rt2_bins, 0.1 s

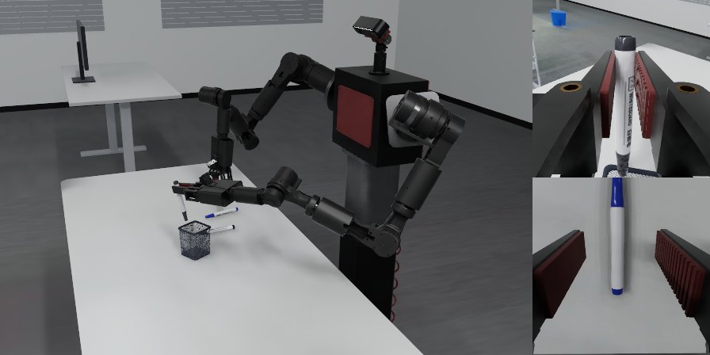R 417 -252 77, 8 2 -100, 25 -97 0, 54. L 615 17 230, 54 -83 -15, -82 -56 13, 13. Camera 935 1678 875, -32 -88 -34, -94 34 0

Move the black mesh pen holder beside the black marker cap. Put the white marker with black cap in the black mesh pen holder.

0 128 128 128 128 128 127 95 128 127 127 128 128 128 255
